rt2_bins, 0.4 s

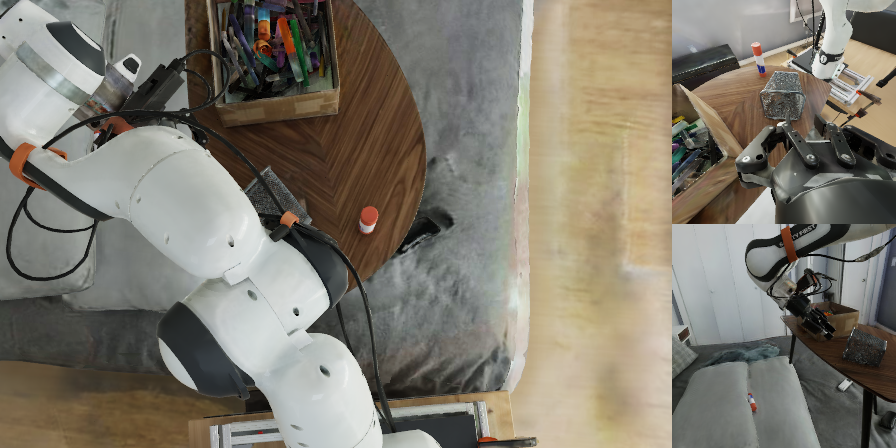R 460 194 96, -52 -60 -62, -75 66 -1, 47. Camera 186 17 1131, 18 -2 -98, -9 -100 1

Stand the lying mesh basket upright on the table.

0 106 115 113 128 128 130 121
